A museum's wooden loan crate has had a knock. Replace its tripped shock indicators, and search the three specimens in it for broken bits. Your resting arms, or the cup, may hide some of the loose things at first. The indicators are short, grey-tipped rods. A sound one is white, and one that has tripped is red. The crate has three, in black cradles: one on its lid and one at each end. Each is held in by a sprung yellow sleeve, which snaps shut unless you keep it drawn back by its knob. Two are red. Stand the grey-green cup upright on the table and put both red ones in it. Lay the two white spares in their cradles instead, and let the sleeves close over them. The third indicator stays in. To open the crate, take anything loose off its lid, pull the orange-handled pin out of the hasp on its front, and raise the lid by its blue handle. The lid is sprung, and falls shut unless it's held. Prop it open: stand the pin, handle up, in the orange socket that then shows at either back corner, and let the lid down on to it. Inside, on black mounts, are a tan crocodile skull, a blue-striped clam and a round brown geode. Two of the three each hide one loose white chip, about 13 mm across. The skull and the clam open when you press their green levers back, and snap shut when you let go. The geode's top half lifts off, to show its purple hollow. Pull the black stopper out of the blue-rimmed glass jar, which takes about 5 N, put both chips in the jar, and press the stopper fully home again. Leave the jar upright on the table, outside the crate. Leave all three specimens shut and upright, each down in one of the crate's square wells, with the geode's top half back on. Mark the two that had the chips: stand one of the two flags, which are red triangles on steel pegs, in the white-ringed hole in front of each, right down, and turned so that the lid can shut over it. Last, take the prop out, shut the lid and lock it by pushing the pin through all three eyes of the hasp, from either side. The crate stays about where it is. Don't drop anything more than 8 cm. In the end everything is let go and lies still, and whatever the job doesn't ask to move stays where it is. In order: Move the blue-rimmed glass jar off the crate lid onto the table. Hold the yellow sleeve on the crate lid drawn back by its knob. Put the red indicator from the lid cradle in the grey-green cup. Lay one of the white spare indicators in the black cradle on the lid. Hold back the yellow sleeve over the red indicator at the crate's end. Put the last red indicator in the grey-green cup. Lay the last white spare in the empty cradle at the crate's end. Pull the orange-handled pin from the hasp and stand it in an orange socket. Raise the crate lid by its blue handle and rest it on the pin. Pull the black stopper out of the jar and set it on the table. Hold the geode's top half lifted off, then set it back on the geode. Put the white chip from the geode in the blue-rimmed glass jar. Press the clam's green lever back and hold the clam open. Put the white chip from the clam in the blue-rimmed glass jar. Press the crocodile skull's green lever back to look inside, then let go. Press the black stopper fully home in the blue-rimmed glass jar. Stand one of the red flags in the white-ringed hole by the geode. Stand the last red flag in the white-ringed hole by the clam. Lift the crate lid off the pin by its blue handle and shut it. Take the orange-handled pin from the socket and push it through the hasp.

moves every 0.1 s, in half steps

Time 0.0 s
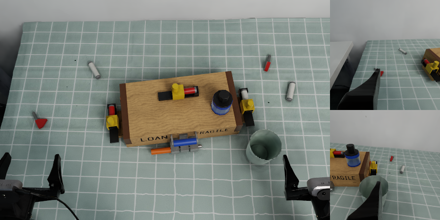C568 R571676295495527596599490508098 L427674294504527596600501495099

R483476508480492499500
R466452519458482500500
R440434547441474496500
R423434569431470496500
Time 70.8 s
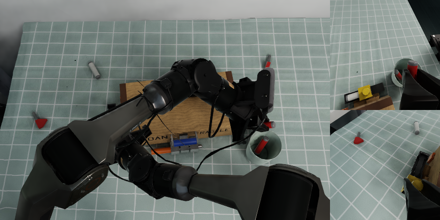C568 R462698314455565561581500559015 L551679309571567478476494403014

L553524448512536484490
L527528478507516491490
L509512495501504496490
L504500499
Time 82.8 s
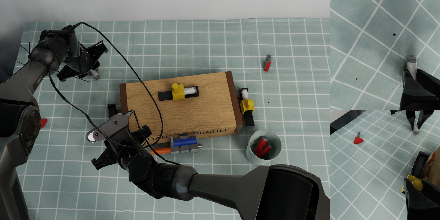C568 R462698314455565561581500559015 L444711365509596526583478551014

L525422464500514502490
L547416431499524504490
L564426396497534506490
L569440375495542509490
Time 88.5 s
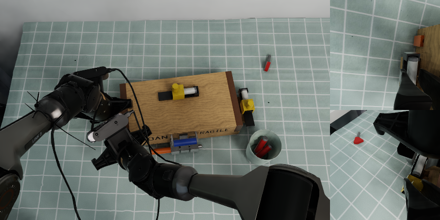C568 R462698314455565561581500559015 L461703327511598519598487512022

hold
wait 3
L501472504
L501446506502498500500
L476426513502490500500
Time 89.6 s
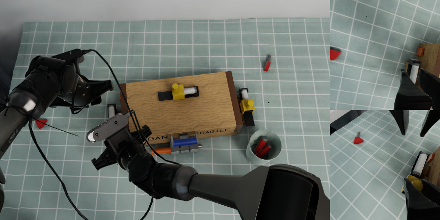C568 R462698314455565561581500559015 L450689332508597521596486526022

R504500526498502500490 L429460514500476500500
R500500532 L460472506500486500500
R499500536 L478478503502492500500
R499500536 L496492501500498500500
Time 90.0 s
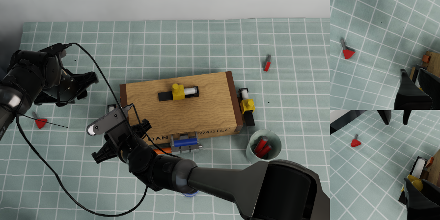C568 R462698318455565561580500560015 L444687333507598521594486532022

R499498536 L504502497498502500500
R498498531 L504502497
R500500526
R501500518
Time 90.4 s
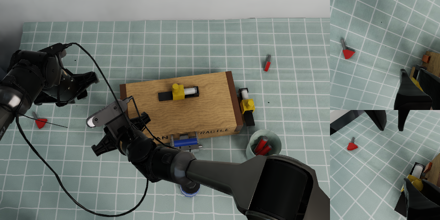C568 R461698322455565561580500560015 L444687333507598521594486532022

R502500512
R499500506
R496498501502500500490
hold
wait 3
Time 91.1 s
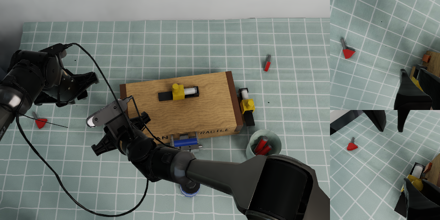C568 R461698322455565561580500560015 L444687333507598521594487532022

hold
hold
hold
R498500502500502500514
R498500502500502500513
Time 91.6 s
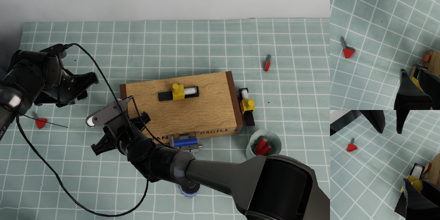C568 R461696323456565562582500558022 L444687333507598520594487532022

R498500502500500500510
R503514494499494496500
R503518490497494494500
R502520488497492494500
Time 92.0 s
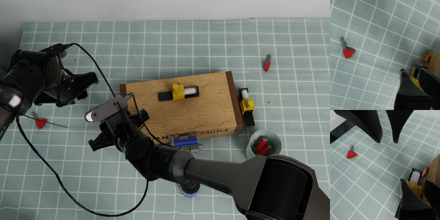C568 R461695324456563564583502556027 L444687333507598520594487532022

R502520488499492492500
R502520488499492494500
R511502478499492494500
R520484469499492494500
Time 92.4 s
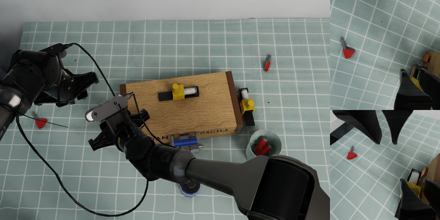C568 R461693324456563564583503555027 L444687333507598520594487532022

R533468461499492492500
R540466454497492490500
R572474468497496490500 L505500507514518510505
R601482484498500488500 L508502513527536522505
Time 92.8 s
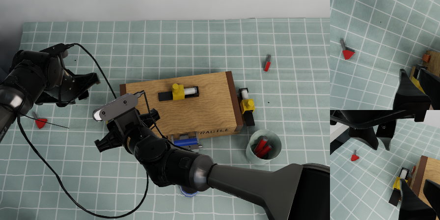C568 R469683320456563565584504554027 L444687333505597522595489528025

R621492497499504490500 L519498518543558530500
R630498506499506490500 L529490520551570535500
R633506500499508490500 L547480516555580533500
R632510492499506490500 L562476510555584531500
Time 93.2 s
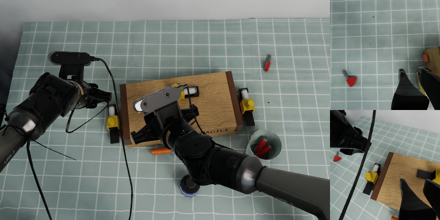C568 R491677322463563569589503545027 L449688335501590545599505488026

R627516484499504492500 L578474495554588525500
R625520481499504492500 L590474481551590521500
R596524477497500492500 L601478460549592515500
R569526476497498492500 L607480443544594512500
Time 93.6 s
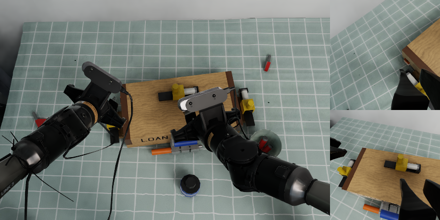C568 R512676321471563572593502536027 L463686331518576562579526444026

R533526479497492492500 L615504399540606511500
R511526480495490493500 L620526364536618513500
R498526484495488493500 L595538368528600510500
R494528485495486493500 L566536392521574507500
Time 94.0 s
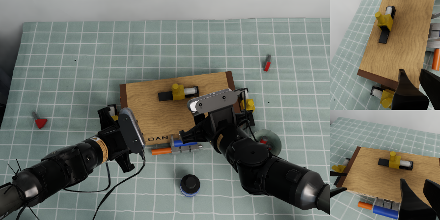C568 R515676321472563573594502535027 L480691312549570552532541415026

R494528485495488493500 L543542419517550506500
R492528485495488493500 L532554429515542504500
R494528485495488493500 L525548460510528503500
R494528485495488493500 L518538487506512499500
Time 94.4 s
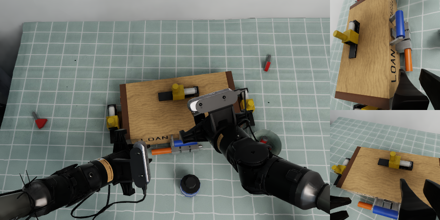C568 R515676321472563573594502535027 L485699302557570544509548413026

R494528485495488493500 L512516500503502495500
R494528485495488493500 L506506501
R494528485495488493500 L500502498
R494526487495490495500 L497502496
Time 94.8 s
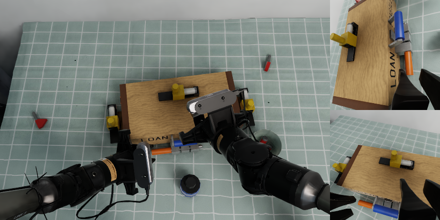C568 R515677320471563572593501537027 L487700302558568544509549413026

R496524488495492495500 L497502494
R496524488495492495500 L495504495
R497524490497492494500 L497502496
R497522490497492494500 L497502496
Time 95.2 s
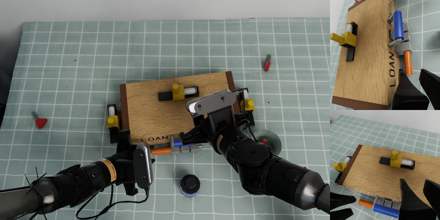C568 R514677320471563572593501537027 L486701302558568544509549413026

R499522490497492494500 L497502496
R497522490497492494500 L497502496
R497522490497492494500 L497502496
R497522490497492494500 L497502496
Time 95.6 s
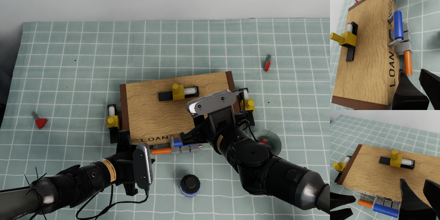C568 R515677320471563572593501537027 L486701302558568544509549413026

R497522490497492494500
R497522490497492494500
R497518492497494496500
R497512494
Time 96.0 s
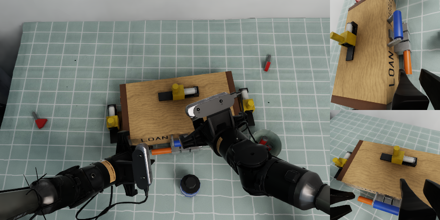C568 R514679319470564570592500540027 L486701302558568545510549413026

R500506498
hold
hold
L509510509
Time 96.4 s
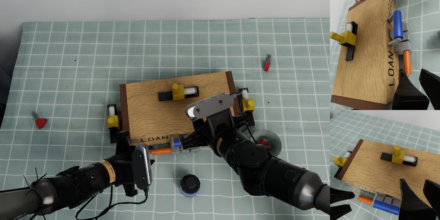C568 R514679319469564570592500540027 L486701302558568544510548413026

L518522516
L525530523
L532528528501500496500
L530522526503498494500
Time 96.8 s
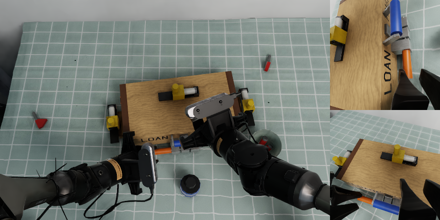C568 R514680319469565570591500540027 L489708304557569543510547412026

L527516522503498494500
L521508519
L518504516
L514498512
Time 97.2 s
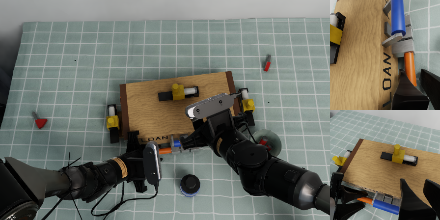C568 R514680319469565570591500540027 L491711305558569544511547412026

L512494511
L509492507
L507492505
L507494505
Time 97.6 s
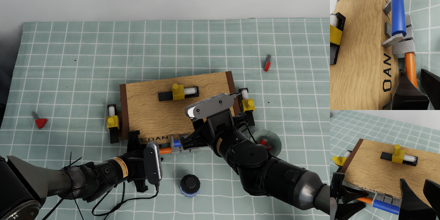C568 R514680319469565570591500540027 L491711306558568544511547413026

L507494505
L507494505
L507494505
L505494505
L505494505
L505494505
L505494505
L505494505
L505496505
L505496503
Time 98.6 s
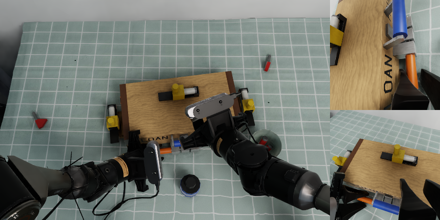C568 R514680319469565570591500540027 L491711306559568544511547413026

L505496503
L502498502
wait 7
R512508498487516510500 L502498502500502500473
R526518496474532520500 L502498502500502500473
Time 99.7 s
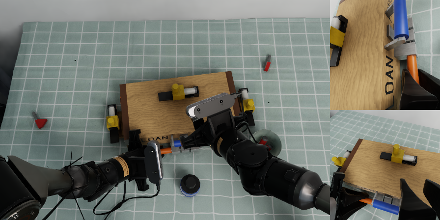C568 R515680319471566569593502537027 L492710306559567545511548413015

R535526491460552532500 L500500500500500502486
R539530487451562539500 L500500500500500500486
R531528479448566544500 L479502497498500500486
R527524476448568544500 L460504491
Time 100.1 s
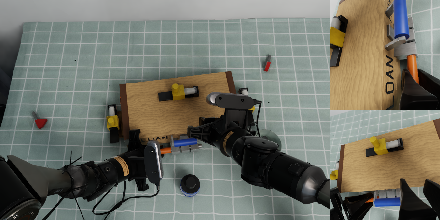C568 R521686316477578558596528500027 L491710306559567544511548413014

R516520471448566546500 L438506488
R510514468448566546500 L423506484
R497508466448564550500 L417504483496498503490
R487500463449564552500 L417504483
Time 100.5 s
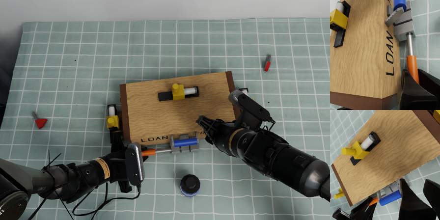C568 R523690311476587543578543455027 L480711305559567544511548413015

R475490465449562554500 L417492483
R467484466447562556500 L419480481
R458472472447560558500 L442436478517510508490
R452464476448558560500 L466398476540522513490
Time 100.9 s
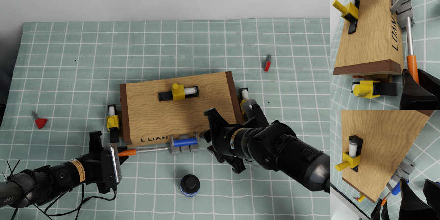C568 R518689306463589528542543420027 L470703304560564547507554416014

R447470485457550554500 L479388469562532526490
R445478494462542550500 L481392464575534532490
R456494500478526533500 L481390476580528537490
R469508506490514518500 L482386490584524541490
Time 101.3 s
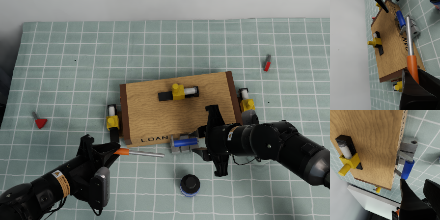C568 R511687305448583521514533406027 L468682300562550560483584448014

R483508506499506508500 L484384527580516549490
R490504503 L486380558576508556490
R492500499 L503380607565502572490
R492498497 L518386641556496585490
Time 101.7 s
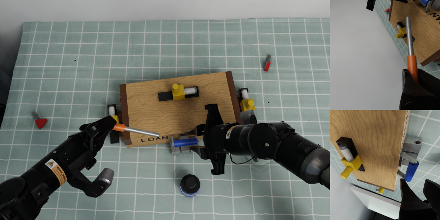C568 R510688306448582523511533406027 L469660312554539574451587489014

R494498497 L522412630539492575490
R494498497 L519444604527492565490
R494498497 L514482597514490573490
R494498497 L511498606510488583490
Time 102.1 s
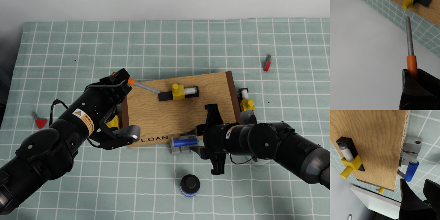C568 R510688306448582523511533406027 L475651332535545582421561501014

R494498497 L469540595498480587490
R494500497 L428574579488474585490
R496500499 L392596551480470571490
L375600533476470562490
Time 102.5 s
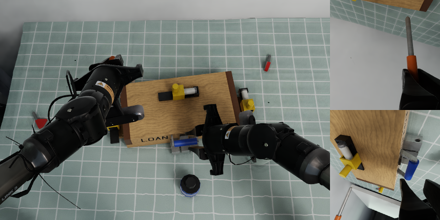C568 R510688306447582523511533406027 L467662344504559581403522489014

L387578518478474547490
L408560507483480537490
L437536501489486524490
L459522496494492515490
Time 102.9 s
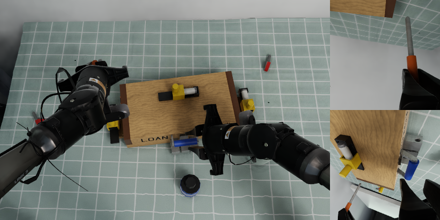C568 R510688306447582523511533406027 L456670346488564576402506480014

L473510498497494510490
L480504499497494508490
L480504499499494506490
L480502499499496506490
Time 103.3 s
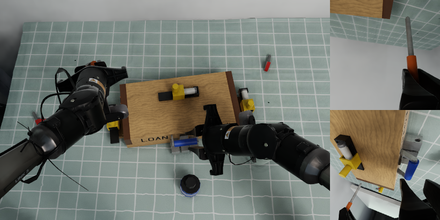C568 R510688306447582522511533406027 L455671346487564575402504479014

L482502499499496506490
L482502499499496506490
L482502499499496506490
L482502499499496506490
L482502499499496506490
L482502499499496506490
L482502499499496506490
L484502498499496504490
L488502498
L494502497
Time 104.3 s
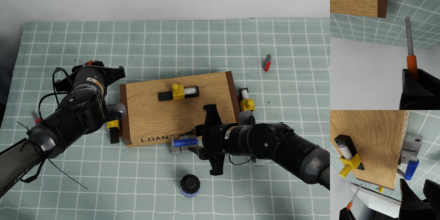C568 R509688306447582522511533406027 L454671346485564575402503478014

L496502499
L496502499
L496500499
L496502499
L498502498
L497502496
L497500496
L498502498
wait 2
R494512501
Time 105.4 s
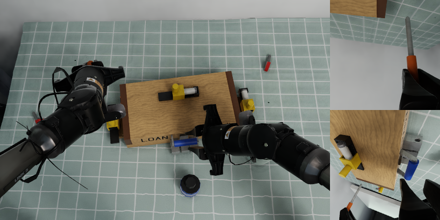C568 R509688306447582522511533406027 L454671346485564575402502478014

R488526504
R483534506
R483536506500498502500
R485530506
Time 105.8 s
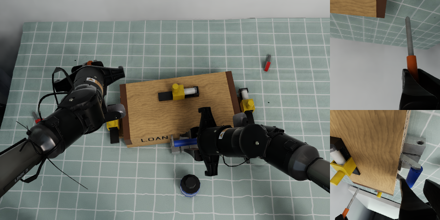C568 R507694307447582522512533406027 L453671346484564575402502478014

R487526506
R489518506
R493514505
R496508503
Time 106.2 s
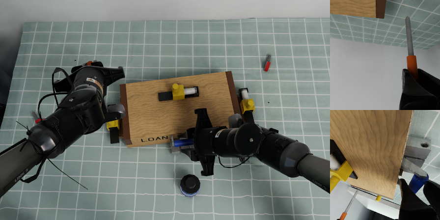C568 R505697307446581522512533406027 L453671346484565575403502478015

hold
R498500500
hold
hold
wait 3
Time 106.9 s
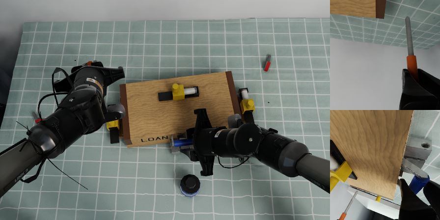C568 R505697307446581522512533406027 L453671346484565575403502478015

R500498500500502500473
R500498500500502500473
R500498500500500500485
R500498498500500500485
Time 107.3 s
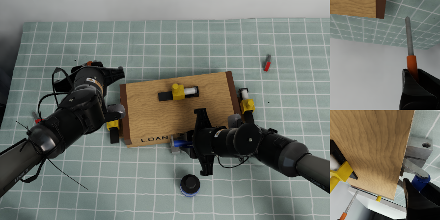C568 R505697308446581522512533406016 L453671346484565575403502478015

R500498498500500500485
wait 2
R500460514502502502490
R502422530506504503490
R501392548511504505490
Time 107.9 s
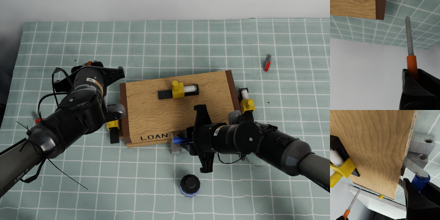C568 R505692309446581523511534407016 L453671346484565575403502478015

R501376563513502504490
R499384577512502502490
R498392589512502500490
R498402603512502500490
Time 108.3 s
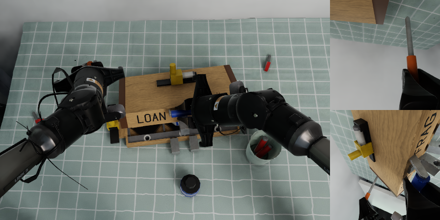C568 R504675321446580526511538408016 L453671346484565575403502478015

R499414609512502500490
R498428615512502500490
R497440622514500500490
R497454626514500500490 L494480469
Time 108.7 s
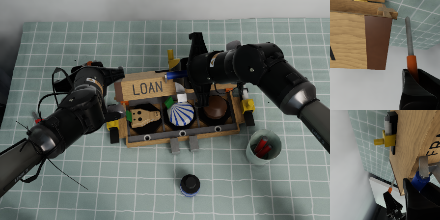C568 R501665339446578530511542410016 L453671346484565575403501478015

R498466630514500500490 L485462437502500498490
R496480628512500502490 L531480461502506498490
R493490624512500502490 L581510501502514498490
R498498599510500503490 L596540523499516496490
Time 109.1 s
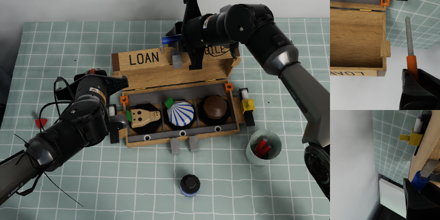C568 R499663359445576535511547413016 L457670341485565575402500481015

R501500577508500503490 L589552530501514496490
R504496544506500501490 L557544520503510494490
R507492523 L536534511503506494490
R503494508 L521516505501504494490
